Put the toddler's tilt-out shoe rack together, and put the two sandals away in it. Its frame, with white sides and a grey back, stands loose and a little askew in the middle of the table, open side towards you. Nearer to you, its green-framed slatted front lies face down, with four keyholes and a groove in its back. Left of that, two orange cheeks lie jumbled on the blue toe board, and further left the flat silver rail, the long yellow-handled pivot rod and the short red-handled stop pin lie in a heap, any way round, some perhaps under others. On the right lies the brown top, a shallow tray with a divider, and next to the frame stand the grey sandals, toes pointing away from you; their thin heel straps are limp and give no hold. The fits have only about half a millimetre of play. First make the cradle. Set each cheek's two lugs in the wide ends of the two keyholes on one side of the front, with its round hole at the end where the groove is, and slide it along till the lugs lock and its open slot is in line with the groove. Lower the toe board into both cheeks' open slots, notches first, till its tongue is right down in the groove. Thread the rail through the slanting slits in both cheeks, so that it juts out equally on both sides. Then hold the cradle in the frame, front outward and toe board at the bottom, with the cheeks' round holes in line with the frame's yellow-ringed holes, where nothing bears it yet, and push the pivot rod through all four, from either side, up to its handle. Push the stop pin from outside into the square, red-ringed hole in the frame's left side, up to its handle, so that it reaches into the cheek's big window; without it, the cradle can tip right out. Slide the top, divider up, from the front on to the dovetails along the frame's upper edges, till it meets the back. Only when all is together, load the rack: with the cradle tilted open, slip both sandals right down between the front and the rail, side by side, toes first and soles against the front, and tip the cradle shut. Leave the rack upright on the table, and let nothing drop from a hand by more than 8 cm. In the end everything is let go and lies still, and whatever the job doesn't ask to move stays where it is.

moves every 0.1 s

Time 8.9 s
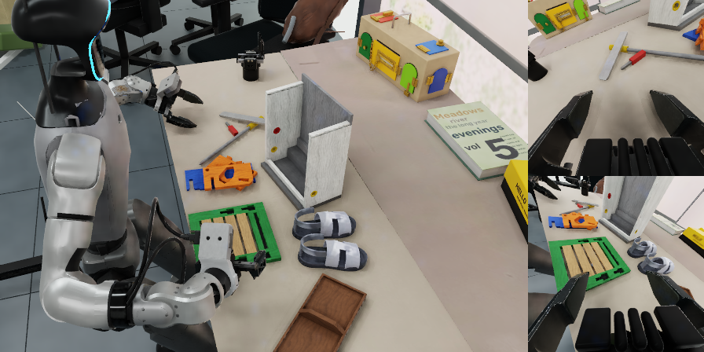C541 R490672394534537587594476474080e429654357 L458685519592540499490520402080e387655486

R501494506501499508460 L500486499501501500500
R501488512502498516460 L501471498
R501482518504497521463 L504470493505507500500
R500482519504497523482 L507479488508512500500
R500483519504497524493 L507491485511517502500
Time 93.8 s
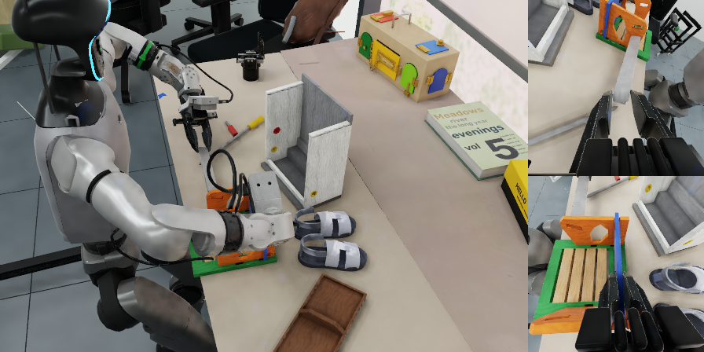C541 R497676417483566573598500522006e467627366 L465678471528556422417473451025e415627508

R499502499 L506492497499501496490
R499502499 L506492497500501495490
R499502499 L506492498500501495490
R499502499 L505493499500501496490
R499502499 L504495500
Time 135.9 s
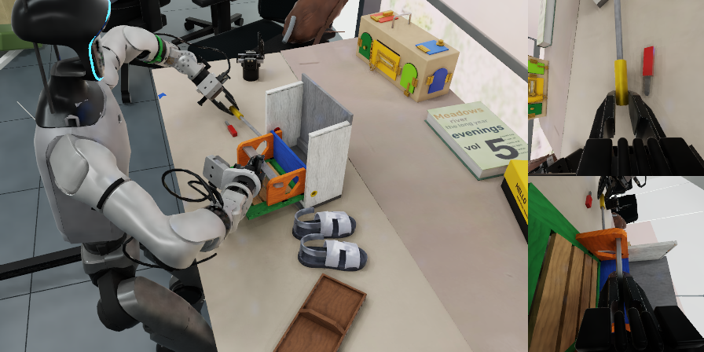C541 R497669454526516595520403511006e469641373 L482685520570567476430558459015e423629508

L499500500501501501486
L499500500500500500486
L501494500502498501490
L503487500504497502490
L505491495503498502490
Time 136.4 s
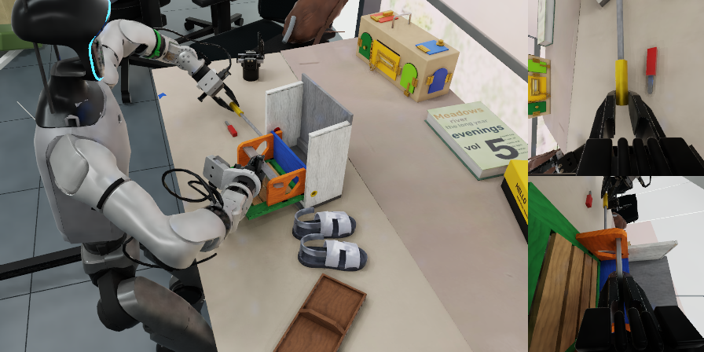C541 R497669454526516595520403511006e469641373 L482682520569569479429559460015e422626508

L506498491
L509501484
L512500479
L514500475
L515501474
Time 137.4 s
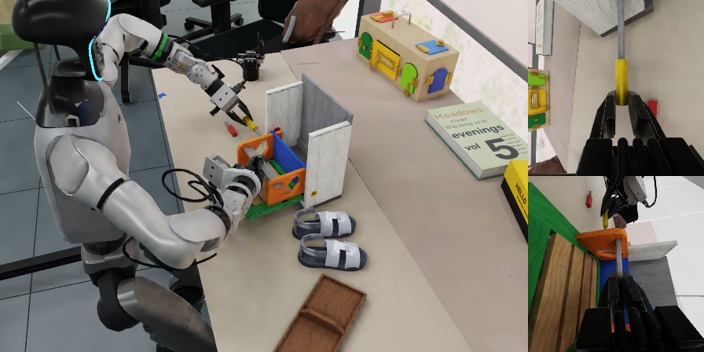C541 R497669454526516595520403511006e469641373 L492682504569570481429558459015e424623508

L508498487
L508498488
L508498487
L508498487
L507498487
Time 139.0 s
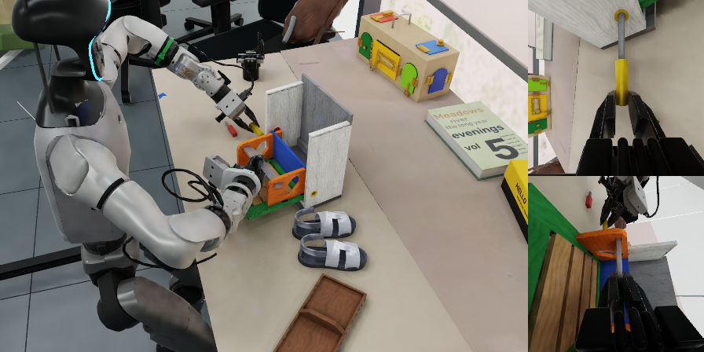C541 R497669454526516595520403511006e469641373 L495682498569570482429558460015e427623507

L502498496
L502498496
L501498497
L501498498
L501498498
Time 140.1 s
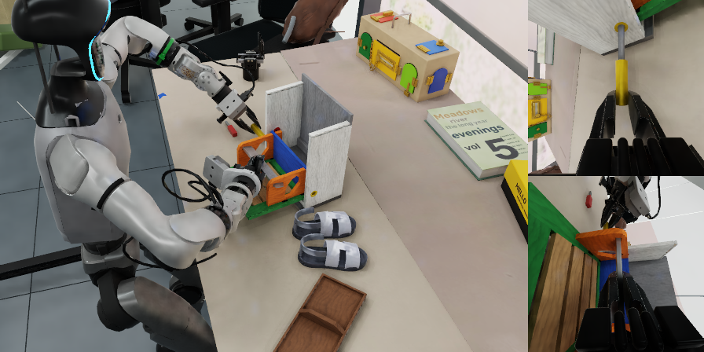C541 R497669454526516595520403511006e469641373 L497681495569569479429558460015e428623507

L505501496502499501490
L504501497
L504502498
L503502498
L504502498
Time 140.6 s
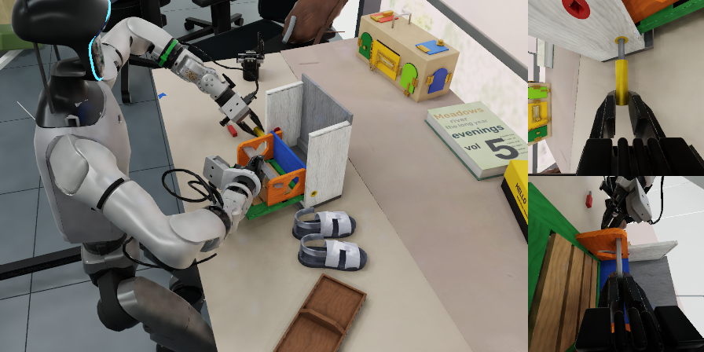C541 R497669454526516595520403511006e469641373 L498681492568570479429558461015e430624506

L504502497
L505501495
L504501497
L503501497
L503501497
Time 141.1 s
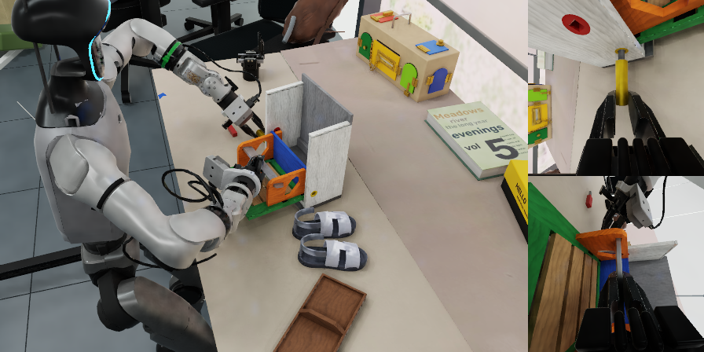C541 R497669454526516595520403511006e469641373 L500681489569570480429558461015e432624506

L503501498
L504501498
L504501497
L504501498
L503501499
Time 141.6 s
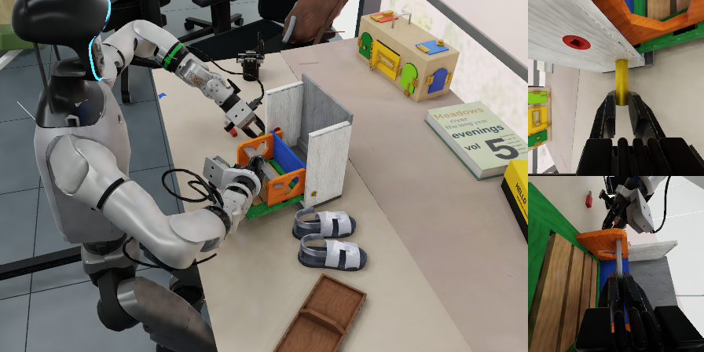C541 R497669454526516595520403511006e469641373 L501681487568570479429558461015e433625505

L503501499
L500500500500500500490
hold
hold
hold
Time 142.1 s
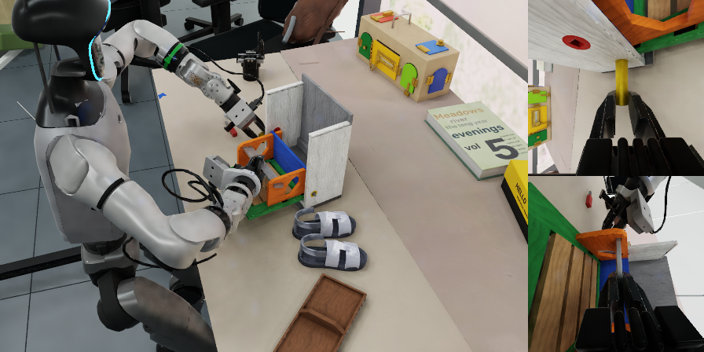C541 R497669454526516595520403511006e469641373 L501681487568570480429558461015e433625505

hold
hold
hold
L500500500500500500518
L500500500500500500518
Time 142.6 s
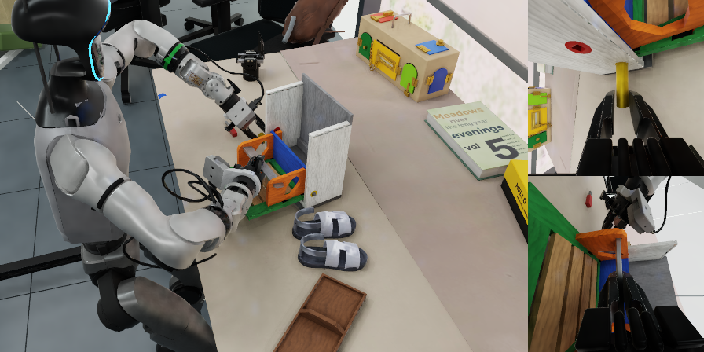C541 R497669454526516595520403511006e469641373 L502681485569569478429558461024e433625505

L500502502501499501514
L498504507502498502500
L498503506502498501500
L499502504
L499502504
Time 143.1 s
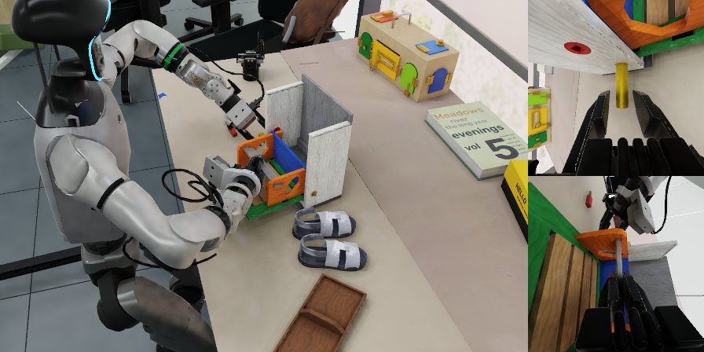C541 R497669454526516595520403511006e469640373 L502681486568570479429558461032e433624505

R502498501499500503495 L490493510501499501500
R503496502497500506495 L481484517
R503496501497500506495 L483486512500500502500
R504495501497501507495 L486496504501501508493
R504495501497501508495 L487503505503500515493
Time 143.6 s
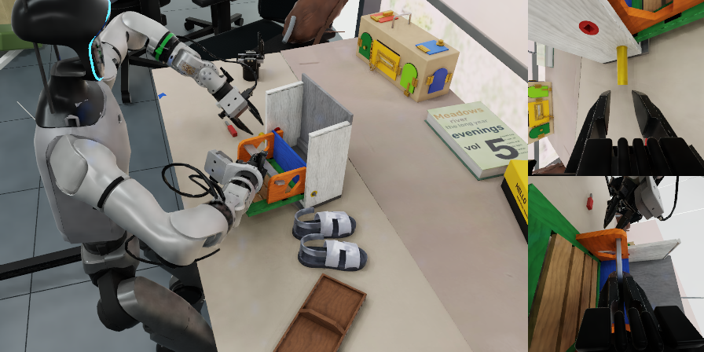C541 R498668454524522595527405515006e470639373 L496677491565574482426555461028e428620507

R505494502496501509495 L485507513506496519500
R505494502496501509495 L484510514506495521500
R506494502495501509495 L484511515507495522500
R506494501495501510495 L484511515507495523500
R506494501496501510495 L484511515507495523500
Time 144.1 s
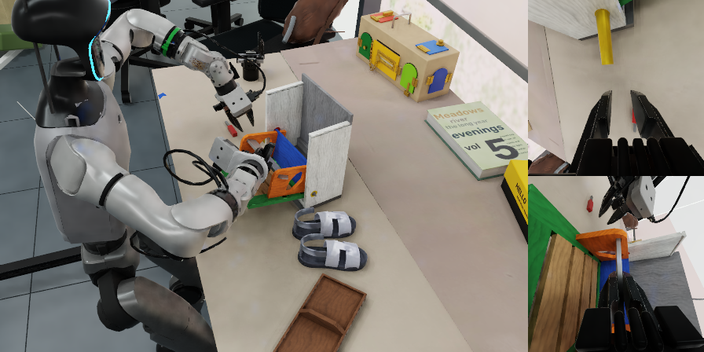C541 R500665455521532592539411522006e471635375 L490680496538592492414532461025e433619505

R506494502496501510495 L485511517508495522500
R506494502496501510495 L485510517508495522500
R506495503496501510495 L485509517509495521500
R506495502496501509495 L485508517509495520500
R506496502496501508495 L486507517508496519500
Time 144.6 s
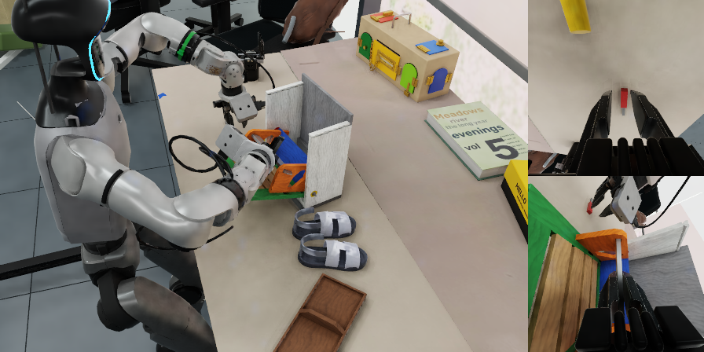C541 R502663456516541590550418528006e473632377 L483684501507600503409508458025e441619501

R505496501497501507495 L490504514506497514500
R506496502497501508495 L495501510504498508500
R507496502496501509495 L498500505502499503500
R508495503496501509495 L500500503
R507496502496501509495
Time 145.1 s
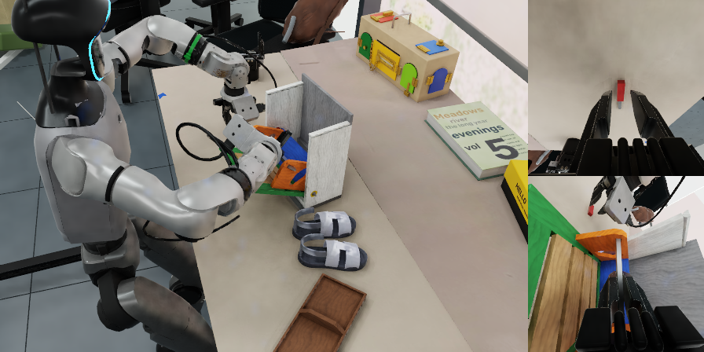C541 R503662458511548587559426533006e475631380 L481685504497600507410501456025e444620500

R508496502496501509495
R508495503496501510495
R506496502497501507495
R504498500499501504495
R502498500
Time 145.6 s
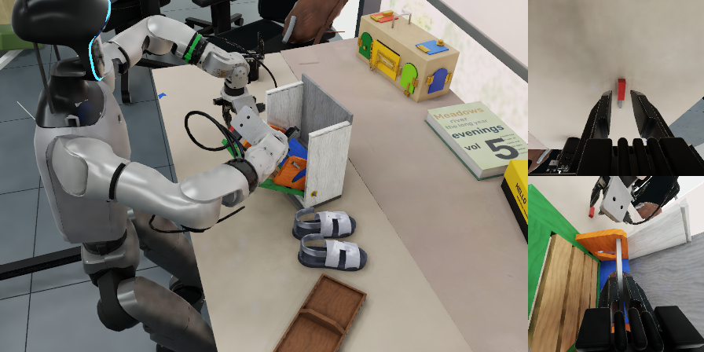C541 R505661458507553585565433536006e476629383 L481685504497600508410501456025e444620500

R502498500
hold
R502499500
hold
hold
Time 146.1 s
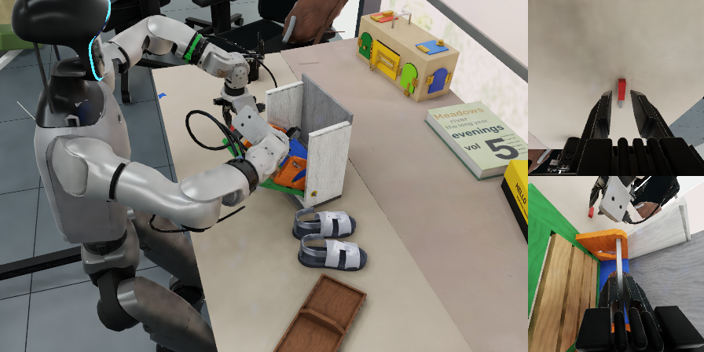C541 R505661458507553585566434536006e476629383 L481685504497600508410501456025e444620500

hold
hold
L500505500
L499509500
L499511500
L499507500
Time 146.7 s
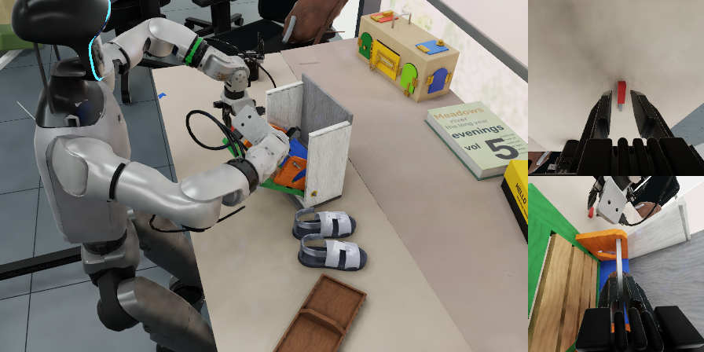C541 R505660458507553585566434536006e476629383 L481687505497600508410501457025e444621500

L499506500
L499507500500500499500
L498509500
L499510499
L499507498
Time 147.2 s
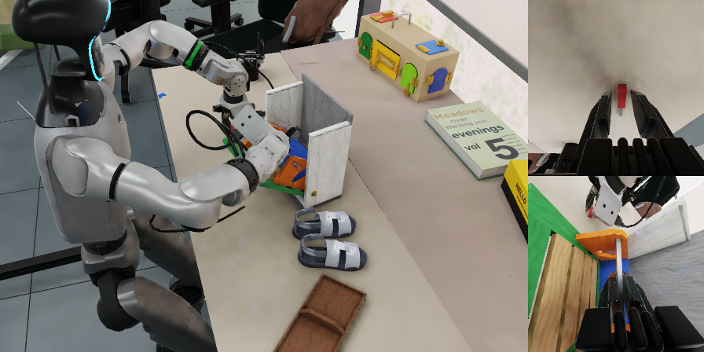C541 R505660458507553585566434536006e476629383 L481690505498600509410502457025e444623500

L500503498
hold
hold
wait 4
L499501500500500500475
L499501500500500500475
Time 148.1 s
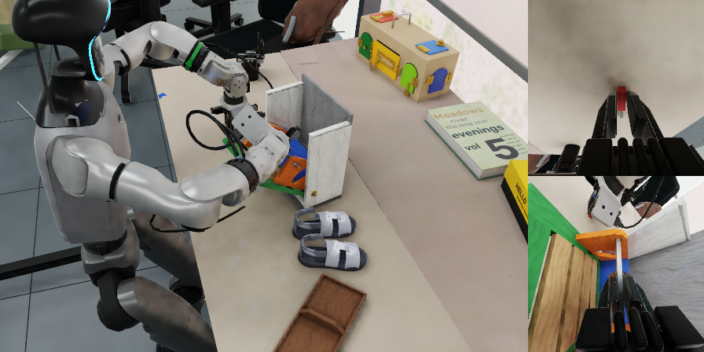C541 R505660458507553585566434536006e476629383 L481691505498600509410502457012e444623499

L500500500499500500488
L500500500499500501489
L499500500500500501489
hold
R501499501499500501495 L499489498499501500490
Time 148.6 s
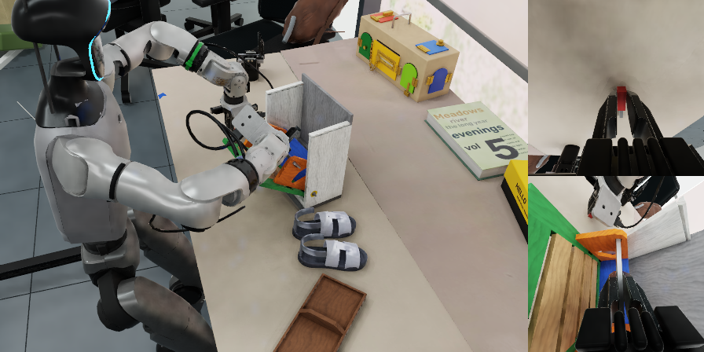C541 R505660458507553585566434536006e476629383 L481690505498600508410502457011e444623500

R502498501498500503495 L499478498498501500490
R503498502498500505495 L498475492492501497490
R503498502497500505495 L496479487486501496490
R503497502497500505495 L496482480480501494490
R503498501497500505495 L499482476478503493490
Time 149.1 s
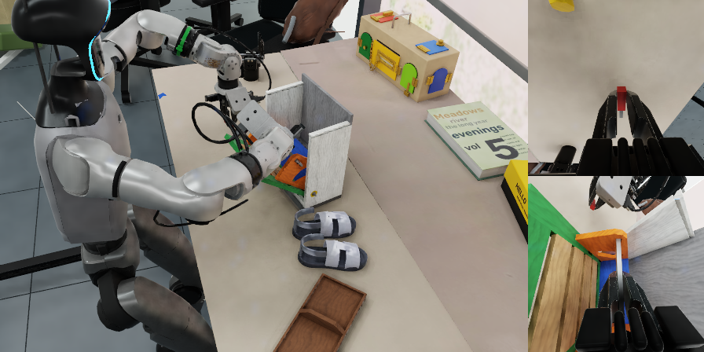C541 R507660459503556583570440538006e477628386 L479681501503600492410499457011e438618503

R503498501498500505495 L499482476477503492490
R503498501498500505495 L498483477477503492490
R503498501497500505495 L499483479477501492490
R503497501497500505495 L501484480477500492490
R503498501497500505495 L503485484478498492490
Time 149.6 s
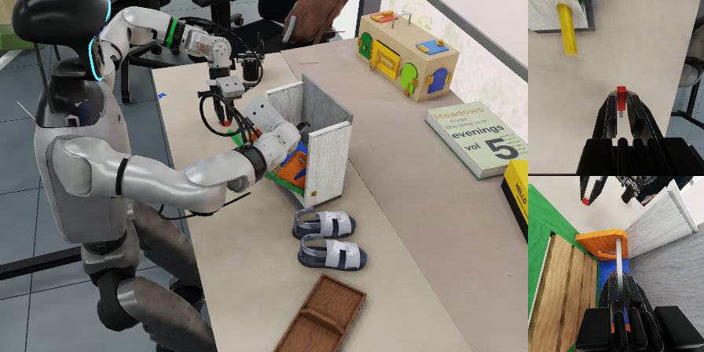C541 R508659460499560580575447540006e477628390 L477676493513591460410494458011e430618506

R503498501498500505495 L505486488479497491490
R504498501498500505495 L506487491479495491490
R504498501497500505495 L507488493479494491490
R504498501497500505495 L509489495479492490490
R504498501497500505495 L510489497479491490490
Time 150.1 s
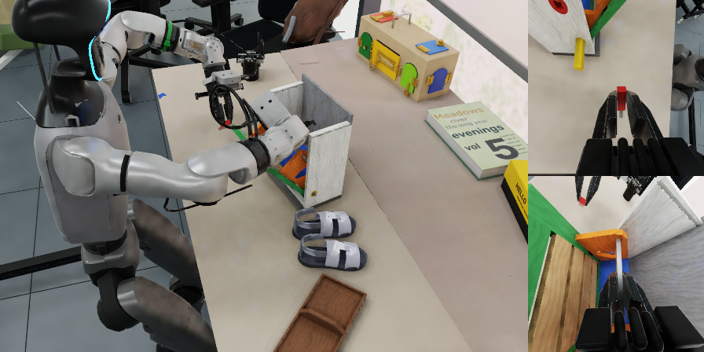C541 R510659461494563578579455542006e478627395 L478673490526572436413489452011e427621507

R502498501499500503495 L510490499479491490490
L511490500480491490490
L511490500480490490490
L511490501480490491490
L511490502480490491490
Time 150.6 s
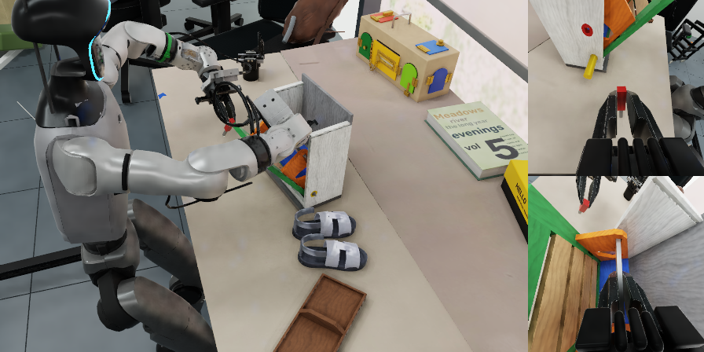C541 R510659461493563577580457542006e478627397 L481672490543547423419482444011e427627507

L511490503480490490490
L510490504480489490490e497522498
L510490504480489491490
L511488504481489491490
L511488504481489491490
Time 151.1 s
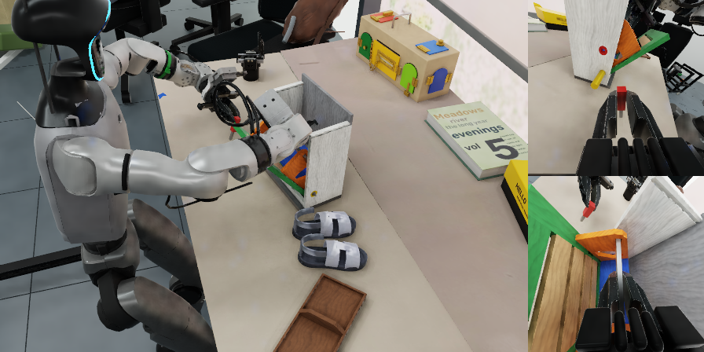C541 R510659461493563577580457542006e478627397 L485670490558518421426472439011e426637506

L509491504481489493490
L508492505481488494490
L507493505482487495490e490518496
L507494504482487496490e488518496
L508492502483487498490
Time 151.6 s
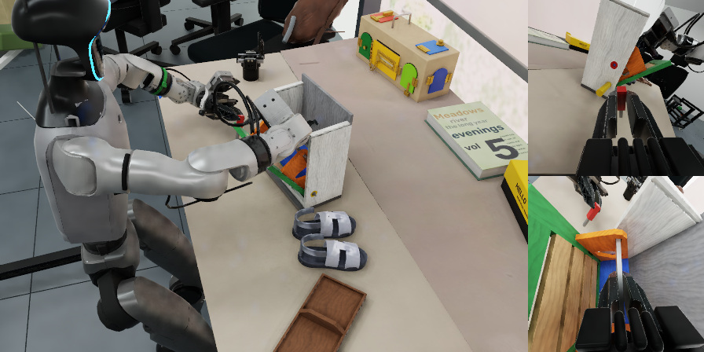C541 R510659461493563577580457542006e478627397 L487669491573493432436458435011e423644504

L509491501483488499490
L507493501482487500490
L507494502482486501490
L506495501482486502490e482512495
L507494501482486503490e481514494
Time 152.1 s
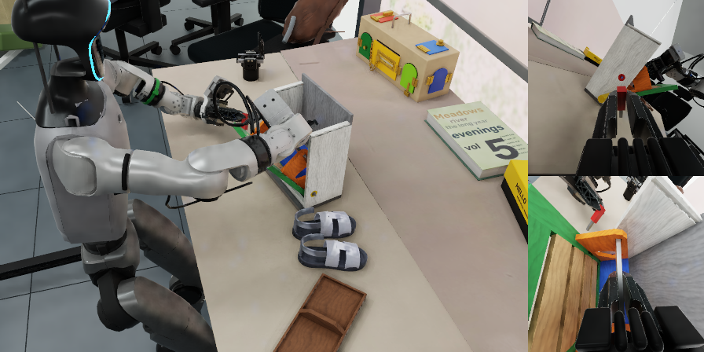C541 R510659461493563577580457542006e478627397 L490668492587480454453438437011e418648502

L507493501483486503490
L508491500484487502490
L506494499483487503490
L506494501482486503490
L505495501482485503490e486516487
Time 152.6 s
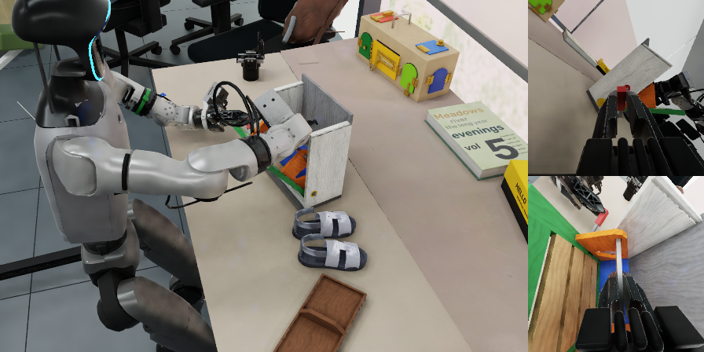C541 R510659461493563577580457542006e478627397 L493668492595479479471420447011e412653499

L506494501483485503490e487519484
L506493501484486502490
L505492499485488502490
L504495500484487503490
L504496500483486504490e494518478
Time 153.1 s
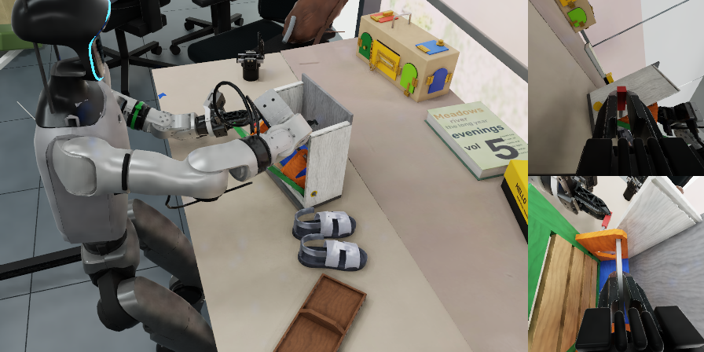C541 R510659461493563577580457542006e478627397 L495668493598483507487407466011e408660492

L504496500483486504490e496520474
L503494500485487503490
L503493500486487503490
L503495499485486503490
L503495498485487503490e508515470
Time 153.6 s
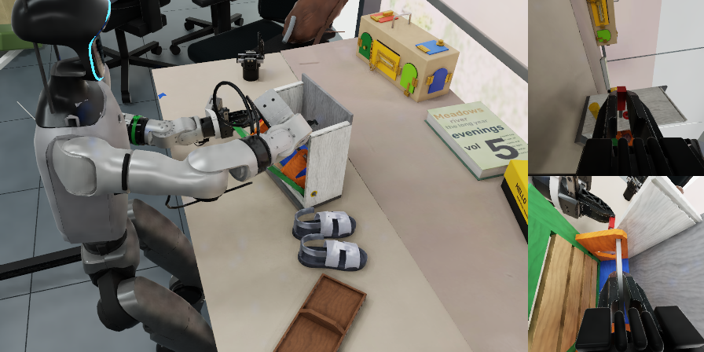C541 R510659461493563577580457542006e478627397 L498668494595496532499400491011e409667482

L503496497485487504490e510514467
L501495499492492502490
L499493500498497500490
L498495497
L499494496
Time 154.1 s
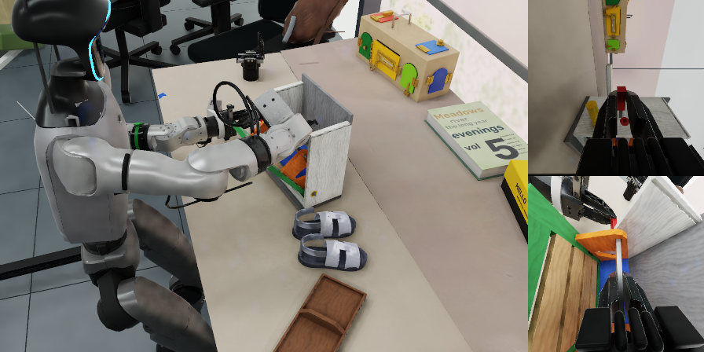C541 R510659461493563577580457542006e478627397 L498668494591504541503400502011e412670475

L499495496
L499495496
L499497496
L500498496
L500499498
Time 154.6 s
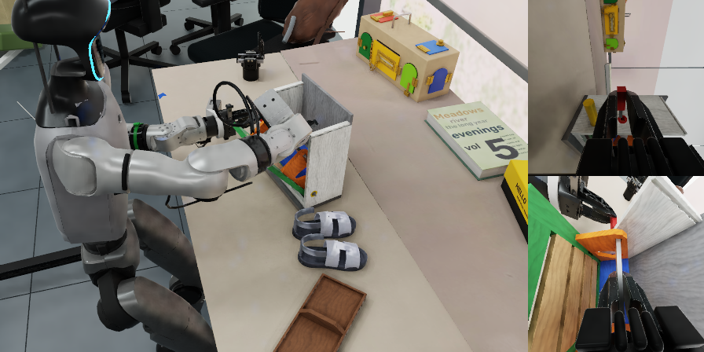C541 R510659461493563577580457542006e478627397 L498667493591503541502400501011e412670475

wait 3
L501499498
L503498497
L504497496501500500490
L504497496
L503499497
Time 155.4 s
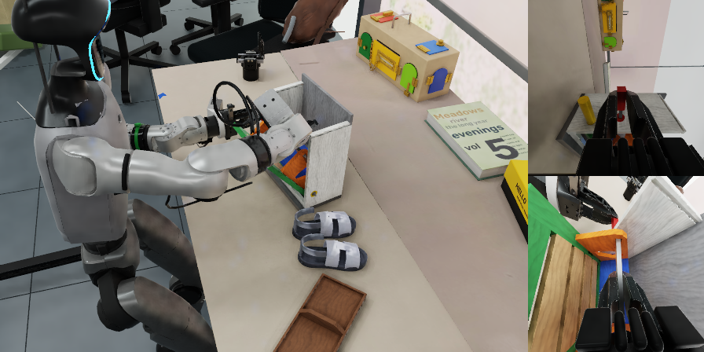C541 R510659461493563577580457542006e478627397 L499666492592502540501400501011e413671474

L503500498e502503491
L503501497e502503490
L502501498
L502502498
L503502496
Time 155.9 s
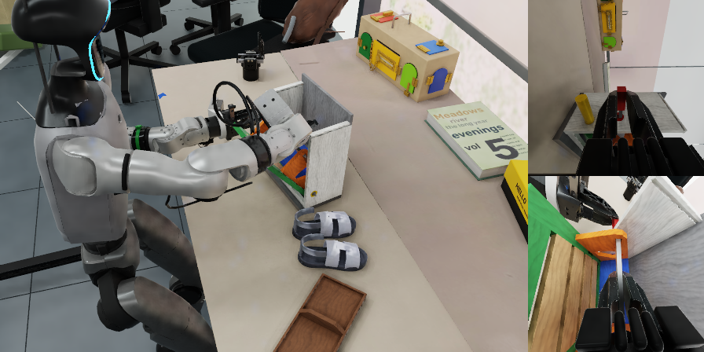C541 R510659461493563577580457542006e478627397 L500665491591501541501400500011e413671472

L503502495
L503501494
L503500496
L502500497
L502500497
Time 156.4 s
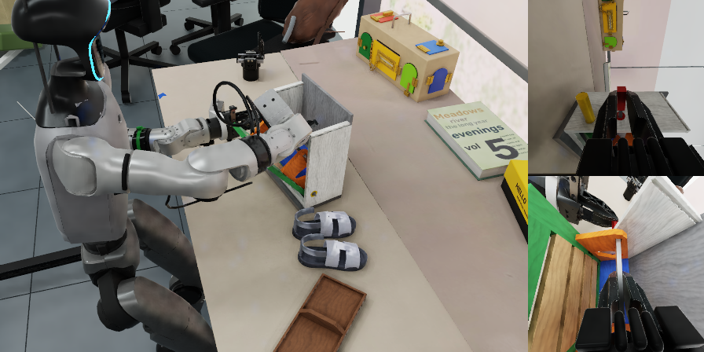C541 R510659461493563577580457542006e478627397 L500666490591502542502400501012e414671471

L502500497
L502500498
L502499498
L501499498
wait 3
L502500497
L503500494
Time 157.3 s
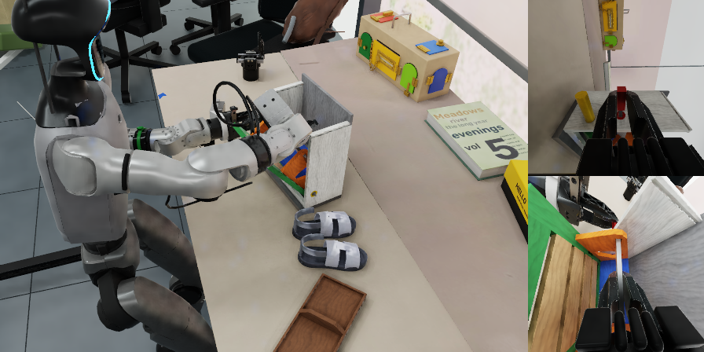C541 R510659461493563577580457542006e478627397 L501666490591502541502400501012e414671471

L504500492
L504500492500501499490
L503500494
L503500494
L503500492
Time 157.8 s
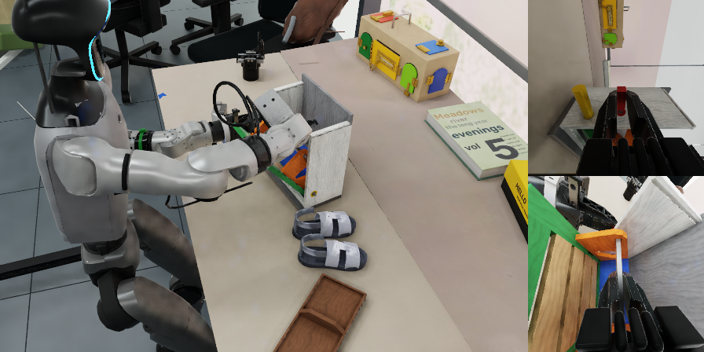C541 R510659461493563577580457542006e478627397 L502666487591502541502400501012e416672470

L503500493
L502499494
L503500493
L503500493
L503500493
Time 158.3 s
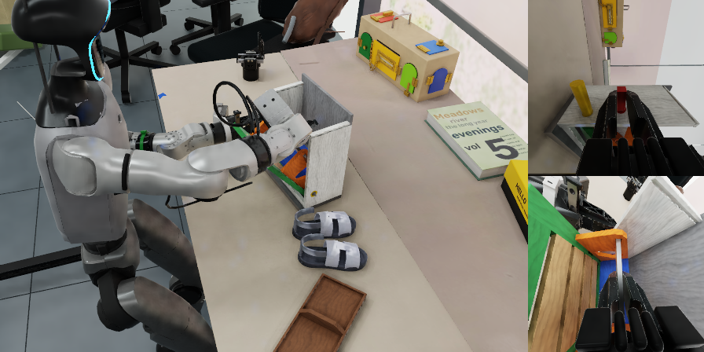C541 R510659461493563577580457542006e478627397 L503666486591502541502400501012e417672468

L502500495
L502500495
L501500496
L501499497
L501499497
L501500497
L501500497
L501500497
R498501499501500498495 L500500498
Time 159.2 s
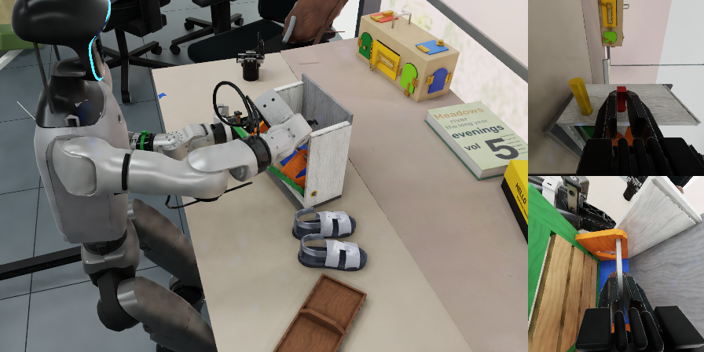C541 R510659461493563577580456542006e478627396 L503666485591502541502400501012e417672468

R496502498503500495495
R494502498504499493495
R494502498504499492495 L500500500
R494503498504500492495
R494503498504500493495 L500500501
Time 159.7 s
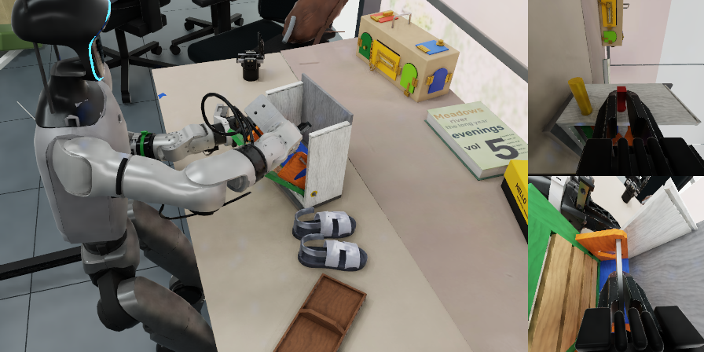C541 R508659460499559581574446540006e477628390 L503666485591501541501400501012e417672468

R496502499502500495525 L500500501500500500517
R498502500501500497525 L500500501499499500517
R497508498498499500517 L489501510500498500513
R496514496496499502500 L478502523501497501500
R490502491496500503500 L479497519507501500523
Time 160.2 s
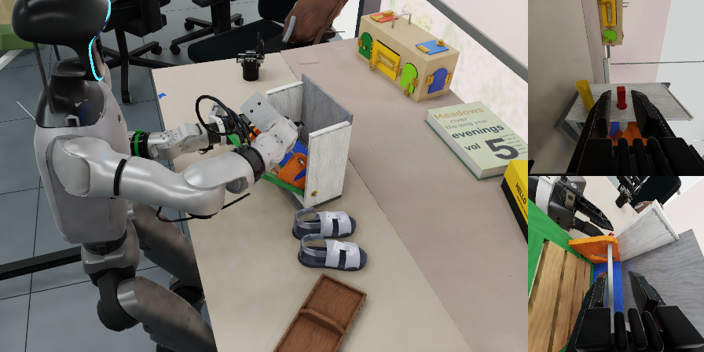C541 R508656460503554584571440537030e477626387 L499666486592501538502400498033e413672470

R484491487496500503500 L487491511512504498523
R486486476494500502500 L493491506516506498512
R490489470492499501500 L494492505517505499500
R495498473492499501500 L496494505513503499500
R499504471488500499500 L496493505514503499500
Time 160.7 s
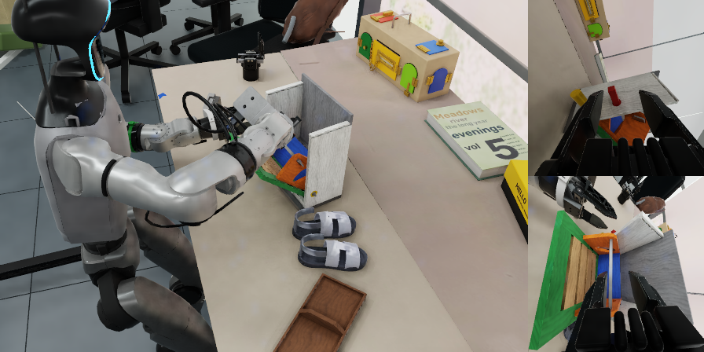C541 R506648450506560580569440540030e474620378 L497663486596491526497403477049e408669477

R503508465483500497500 L495493506517505499500
R504510471485501498500 L495495507513503499500
R504514470483501498500 L496493507513503498500
R505514464481501496500 L496492507516503498500
R505513469484501497500 L496494508513502499500
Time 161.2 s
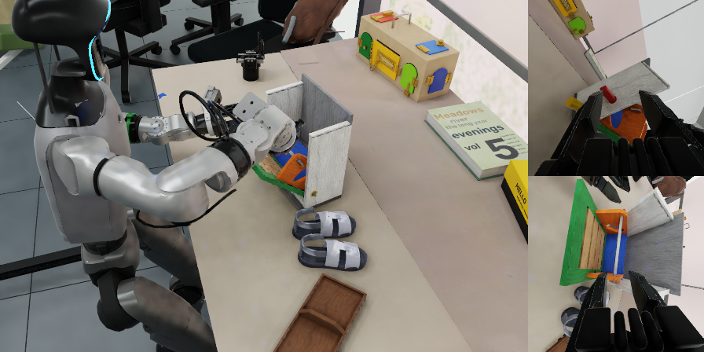C541 R509646437513573567564442550030e471615373 L496660485598484513491410457049e406666483

R505516468483501497500 L496494508514502499500
R506517463481501496500 L496493508516503499500
R505515468484502497500 L496494509513502499500
R505517467483502497500 L496493509513502498500
R506519462481502496500e496504492 L496492509516503498500
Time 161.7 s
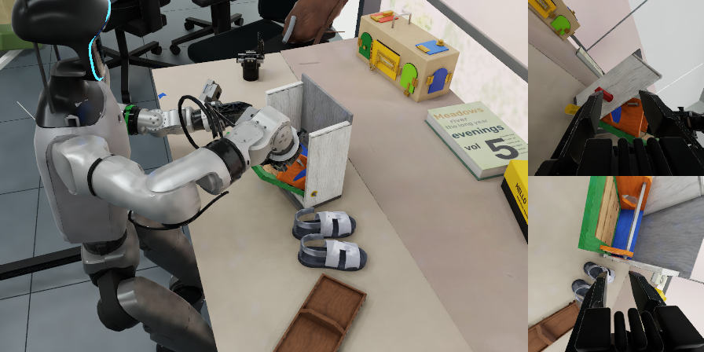C541 R512649425521583551560448561030e469613370 L494657483598481500485420442049e405663488

R506517468484502497500e497505494 L497493510514501498500
R506518468484502496500 L497493509514502498500
R507519463482502495500 L497491509516503498500
R505520467484502497500 L497493510514501499500
R505522465483502498500 L498492510514501498500
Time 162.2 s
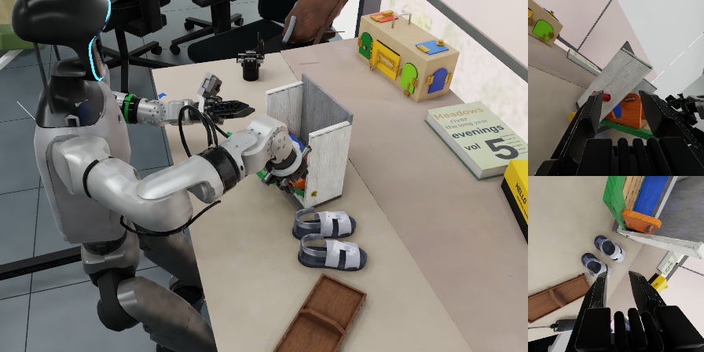C541 R515652413531589534555454570030e467613367 L493655483597481487478434429049e404658493

R506523460481502497500 L497490509516503497500
R504521465483503498500 L498491510514502497500
R504523465483503497500 L498491510514502497500
R505526460481503496500 L498490510516503497500
R505523464484503497500 L498490510514501497500
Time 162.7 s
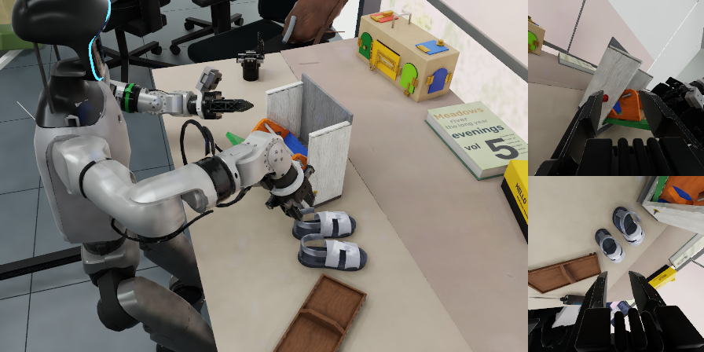C541 R518656401539591516552464577030e465613365 L492653482595483474469449420049e404654497

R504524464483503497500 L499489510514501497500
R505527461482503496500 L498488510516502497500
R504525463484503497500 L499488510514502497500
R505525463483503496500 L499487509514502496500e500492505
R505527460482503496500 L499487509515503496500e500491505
